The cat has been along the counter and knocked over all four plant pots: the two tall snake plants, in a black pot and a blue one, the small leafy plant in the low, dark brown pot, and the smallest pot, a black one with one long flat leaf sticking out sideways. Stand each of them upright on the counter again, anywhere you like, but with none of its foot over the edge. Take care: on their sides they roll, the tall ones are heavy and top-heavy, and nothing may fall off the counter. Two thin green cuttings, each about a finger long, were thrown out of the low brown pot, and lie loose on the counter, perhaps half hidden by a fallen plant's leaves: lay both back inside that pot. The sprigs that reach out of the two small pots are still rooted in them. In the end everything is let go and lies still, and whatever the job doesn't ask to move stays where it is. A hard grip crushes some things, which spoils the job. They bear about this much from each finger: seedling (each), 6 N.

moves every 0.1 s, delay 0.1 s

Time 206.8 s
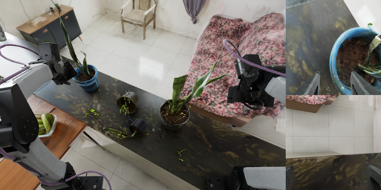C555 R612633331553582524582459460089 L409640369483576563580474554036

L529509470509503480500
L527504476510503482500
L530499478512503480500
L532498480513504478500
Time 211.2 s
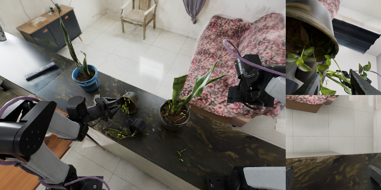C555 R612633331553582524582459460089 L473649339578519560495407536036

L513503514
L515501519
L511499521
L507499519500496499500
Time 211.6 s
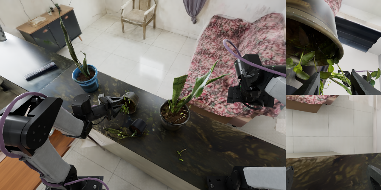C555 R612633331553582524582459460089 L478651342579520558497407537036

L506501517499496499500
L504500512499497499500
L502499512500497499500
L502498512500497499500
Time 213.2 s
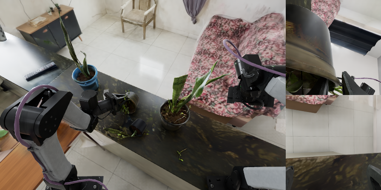C555 R612633331553582524582459460089 L481652349577520560495407537008

L500499501500500500493
L500499501500500500493
L500499500500500500493
L500499500
L501499500
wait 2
L501494504493499502493
L502489508485498504493
L502484510478497506493
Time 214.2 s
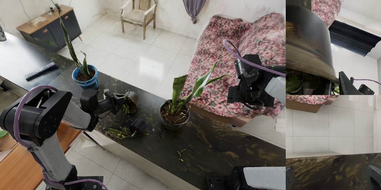C555 R612633331553582524582459460089 L482652351576525560496410543009

L500481510476496507493
L498482511475496507493
L497487510474495507493
L496496507472495507493
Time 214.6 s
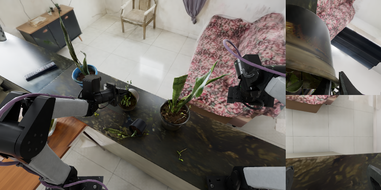C555 R612633331553582524582459460089 L482647357571543555499422562009

L495501505472496507493
L495505505472496507493
L495511505471496507493
L494515503470495507493
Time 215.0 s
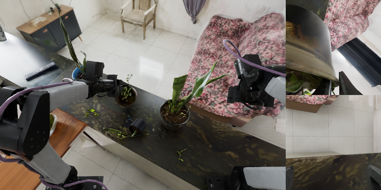C555 R612633331553582524582459460089 L481646362565561545501440580009

L493516502469495507493
L492515501470495506493
L492515500470495506493
L492516497469495506493
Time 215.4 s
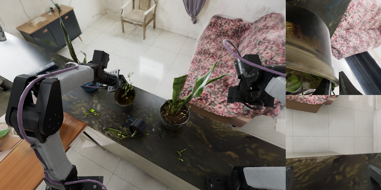C555 R612633331553582524582459460089 L480650367559575530501462592009

L491517495468495506493
L490518492467494506493
L489519489466493506493
L489519485469493505493
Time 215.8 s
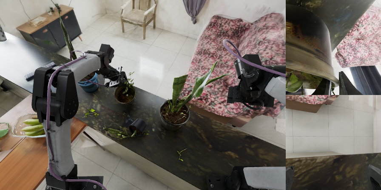C555 R612633331553582524582459460089 L479656372553584514499484599009

L490519482472494505493
L491518478478495503493
L492515478483496501493
L493510480487497500493
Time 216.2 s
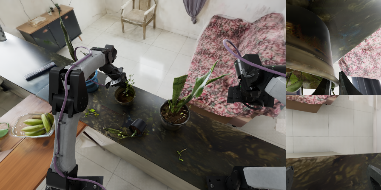C555 R612633331553582524582459460089 L478662373549587503497498600009

L494509483489497499493
L494511483489497499493
L495513483489497499493
L495514484490497499493
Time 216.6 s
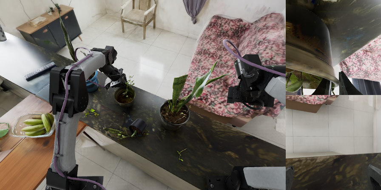C555 R612633331553582524582459460089 L478663372549587502497500600009

L495515485491497499493
L496516485491498499493
L496515484491499500493
L496514483491500501493
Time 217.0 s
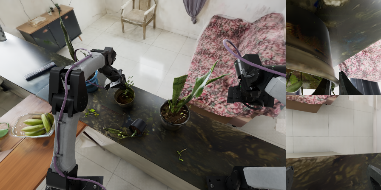C555 R612633331553582524582459460089 L477664372550587502494501600009

L496514483491500501493
L496514483491500501493
L496515483491500501493
L496514485492500501493
L497512487493500501493
L497511488494500501493
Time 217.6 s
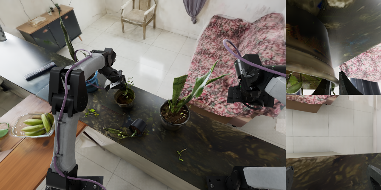C555 R612633331553582524582459460089 L477665371551586501494503600009

L497510489494500501493
L497508491495500502493
L498508491495500502493
L499504495497500501525
L499500500500500500525
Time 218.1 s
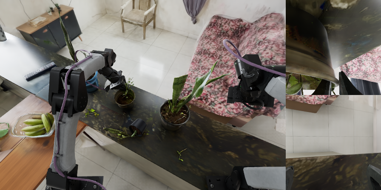C555 R612633331553582524582459460089 L477665370551586500494504600013

L499499501500500500519
L501495505
L499482506503500499500
L497472507503500499500
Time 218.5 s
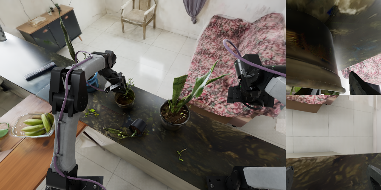C555 R612633331553582524582459460089 L477667369550586497494507600032

L493460506504500499500
L489450506505501500500
L480460492506503502500
L473469480508505503500
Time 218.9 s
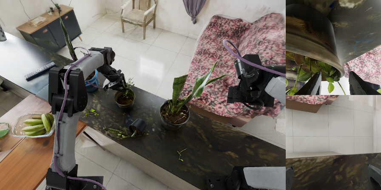C555 R612633331553582524582459460089 L475661368550587496495507600032

L471476472509507504500
L470477477513509505500
L470480484516511506500
L468484485517512506500
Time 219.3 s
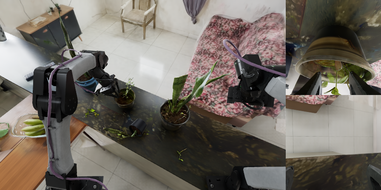C555 R612633331553582524582459460089 L466661354545589491503508600032

L465486487517514507500
L462487490518515508500
L464488494517515508500
L462490495516517509493
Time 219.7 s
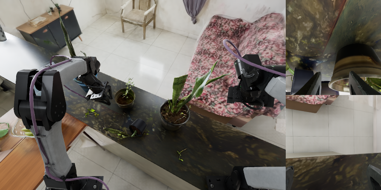C555 R612633331553582524582459460089 L456662345538592492515503599032

L459491497515519509493
L465490500514517508500
L462491501513519509500
L460492502512521510500
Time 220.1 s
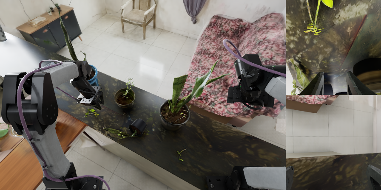C555 R612633331553582524582459460089 L446665340530595491530500595026

L467490505511517509500
L465490509510518509500
L466491512508518508500
L468491514507517508500
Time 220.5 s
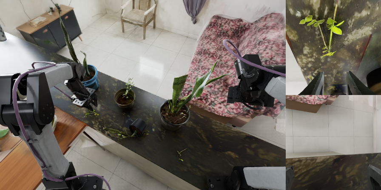C555 R612633331553582524582459460089 L436666339523597490546498589026

L471493518506515507500
L477495519505513506500
L481495518504511505500
L483493518504509505500
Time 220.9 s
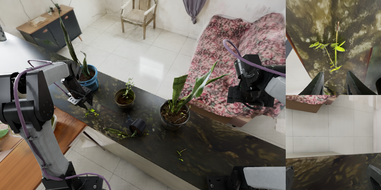C555 R612633331553582524582459460089 L430668342517598489557499582026

L484491516503507504500
L485491516503506504500
L486491514503505504500
L486492514503505504500
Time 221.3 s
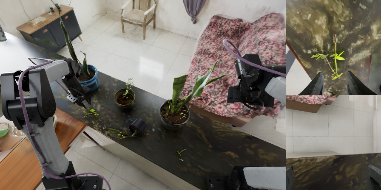C555 R612633331553582524582459460089 L427668344514598488563501578026

L487491513503504504500
L489491512504503503500
L491490510504502502500
L492490509504501502500
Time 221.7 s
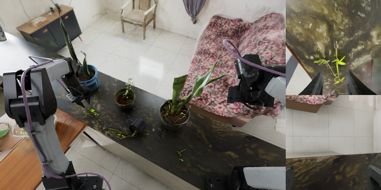C555 R612633331553582524582459460089 L426669345512598487566502575026

L493490509504500502500
L493490510504500502500
L494491509504500502500
L496493506503500501500
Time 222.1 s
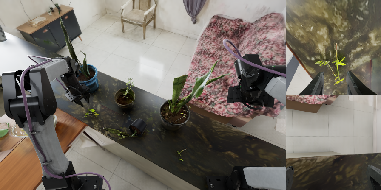C555 R612633331553582524582459460089 L424667347511599489566501575026

L499496502
L500497502
L500497502
L500497502
L500497501
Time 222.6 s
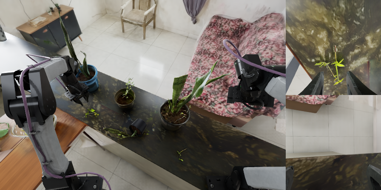C555 R612633331553582524582459460089 L424667347511599489566501575026

L500498501
L500498501
L500498500
L500498501
L500498500
L500498500
L500498500
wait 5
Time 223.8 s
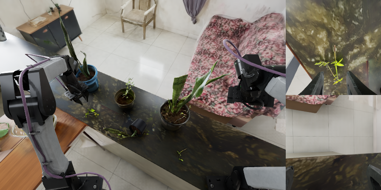C555 R612633331553582524582459460089 L424666348511599490566500575026

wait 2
L501512500500499500493
L501521500500498500493
L500522500
L500524501499497500500
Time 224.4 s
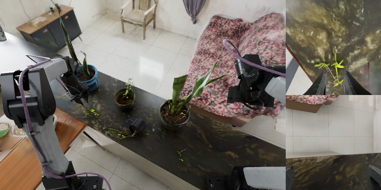C555 R612633331553582524582459460089 L424668347511599490566500575020

L500525502500497500500
L500527500499497500500
L501529498497497500500
L500527500497497500500
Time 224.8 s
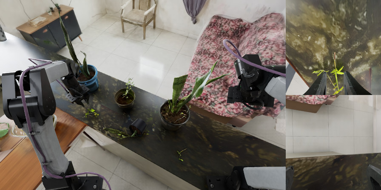C555 R612633331553582524582459460089 L424671348510599492565499576020

L501527500497498500500
L501526497497498499500
L501526496496498499500
L501526496496498499500
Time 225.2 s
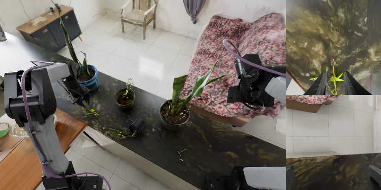C555 R612633331553582524582459460089 L423674348510599493565499576020

L501525497496498499500
L501522496496498499500
L501520496496498499500
L502518495496498499500
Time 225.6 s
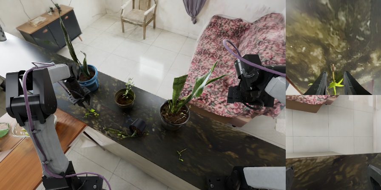C555 R612633331553582524582459460089 L423676349510599494565498576020

L502518495496498499500
L502518494496498499500
L502518494496498499500
L502516495496498499500
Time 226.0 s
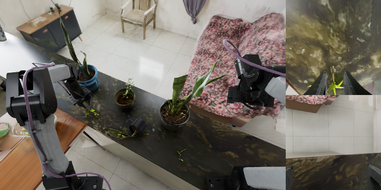C555 R612633331553582524582459460089 L423678348510599492564499577020

L501509497
L500503500
hold
hold
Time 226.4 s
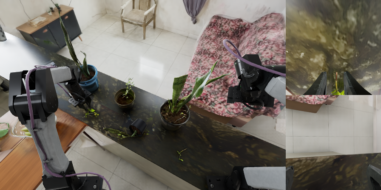C555 R612633331553582524582459460089 L423680347511599490563500577020

L500500500
L500499499
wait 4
L500499499500501500486
L500499499500501500486
L500499499499501501495
hold
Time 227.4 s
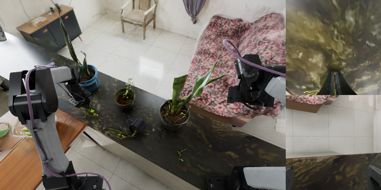C555 R612633331553582524582459460089 L424680348512599491563500577001

hold
L499499498499501501505
hold
hold
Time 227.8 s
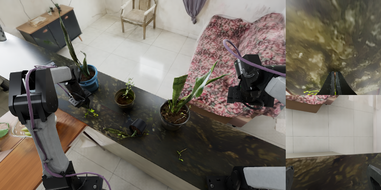C555 R612633331553582524582459460089 L424680348512599491563500577002

hold
hold
L501500502
L502500503
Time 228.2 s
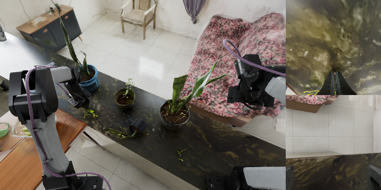C555 R612633331553582524582459460089 L423680346510599489563502577002

L502500504
L501500504
L501500503
L501500503
L501500503
L501500503
L500500503
L500500503
L500500502
hold
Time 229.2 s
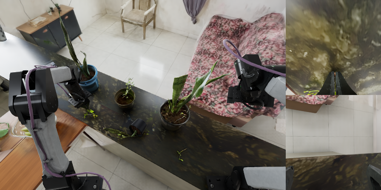C555 R612633331553582524582459460089 L423680347510599490564502577002

L500500501501500500513
L500500501500500500513
L500500500500499500507
hold
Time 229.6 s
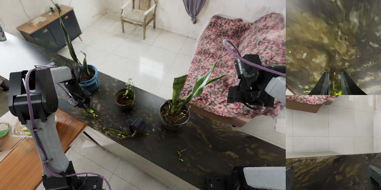C555 R612633331553582524582459460089 L423680347510599490564501577014

hold
hold
L501500499500500500492
L501500499500500500492
hold
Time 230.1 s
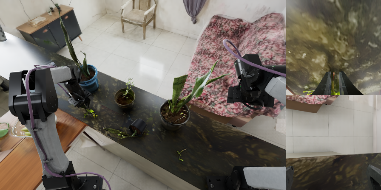C555 R612633331553582524582459460089 L423680347510599490564501577003

hold
hold
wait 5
L500500499500500500513
L500500499500500500513
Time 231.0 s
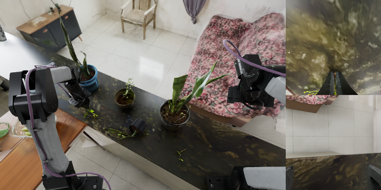C555 R612633331553582524582459460089 L423680347510599490564501577007

L500500500500500499508
hold
hold
hold
L501500501500500499491
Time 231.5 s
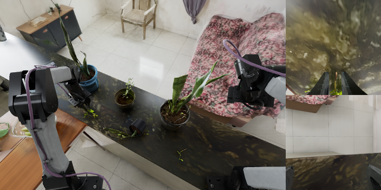C555 R612633331553582524582459460089 L423680347510599490564502577014

L501500501500500499491
hold
hold
hold
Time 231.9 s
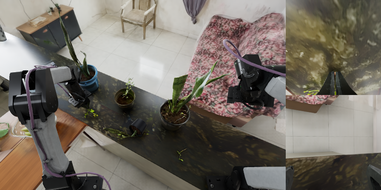C555 R612633331553582524582459460089 L424680347512599490563500577002

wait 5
L499489500
L499477500
L501469497500500502500
L504463493501500503500
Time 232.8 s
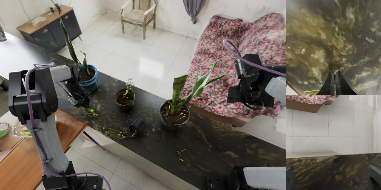C555 R612633331553582524582459460089 L424677348512599489563501577002

L513462483502501508500
L520462477504501512500
L523469475504501513500
L525473479505500514500
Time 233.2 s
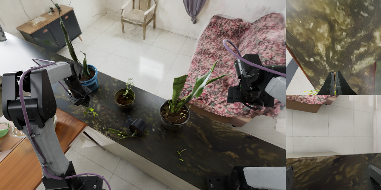C555 R612633331553582524582459460089 L430668342504599490566505575002

L525475486506498516500
L521478490507497516500
L524476496509496516500
L525475499511496516500
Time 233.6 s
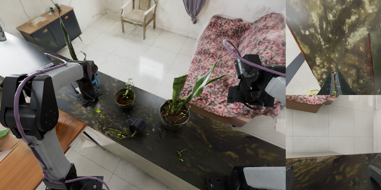C555 R612633331553582524582459460089 L440662339490599495568510573002

L521476501510496515500
L523473508513496514500
L524469515515495513500
L520471516515495512500
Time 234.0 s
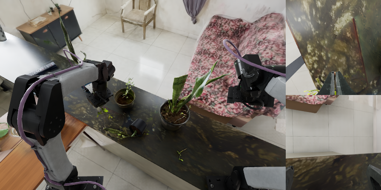C555 R612633331553582524582459460089 L450657340477597503567513573002

L521473518515495511500
L522479519514496511500
L518484519512496510500
L519485523512497510500
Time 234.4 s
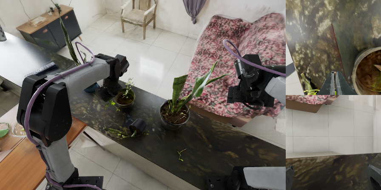C555 R612633331553582524582459460089 L460650347470594516565508575002

L516485524511497509500
L516484525511497508500
L507488517509497506500
L505490513507498505500
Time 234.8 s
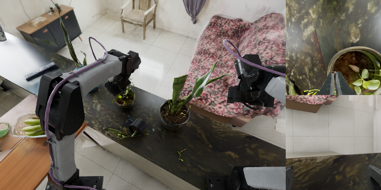C555 R612633331553582524582459460089 L467647355464590525564504576002

L504492512506498505500
L506491516506498505500
L506493514506499504500
L504494510505499504500
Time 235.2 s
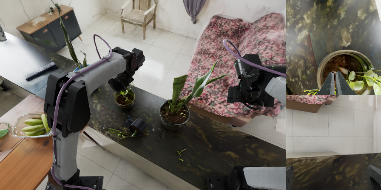C555 R612633331553582524582459460089 L469645359462588528564503577002

L502494508505499504500
L503493509505499503500
L504494510505499503500
L504494510505499503500
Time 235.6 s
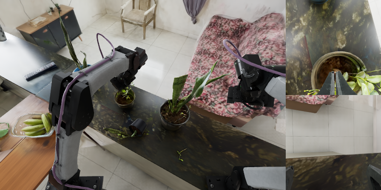C555 R612633331553582524582459460089 L470645361461587530564502577002

L503495507504499503500
L500496504503499503500
L499496502502499503500
L499496503503499503500
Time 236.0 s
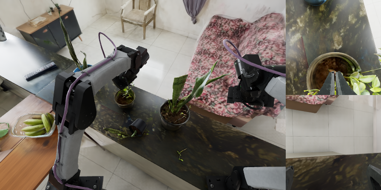C555 R612633331553582524582459460089 L471644362461587531563502577002

L499496503503500502500
L499497503503500502500
L499498502
L500498502
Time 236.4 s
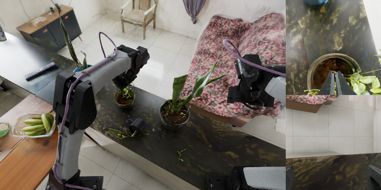C555 R612633331553582524582459460089 L471644362459586532563502577002

hold
hold
hold
hold
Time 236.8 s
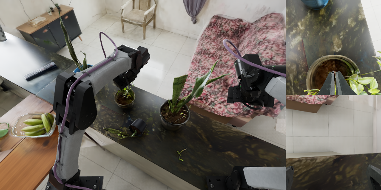C555 R612633331553582524582459460089 L471643363459585533563501577002

hold
hold
hold
hold
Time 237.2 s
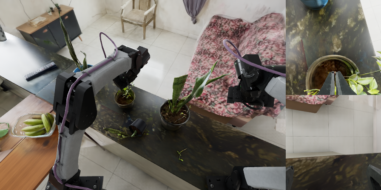C555 R612633331553582524582459460089 L471644363459585533563501577002

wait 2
L500509500
L500519500
L500525500
L501523502
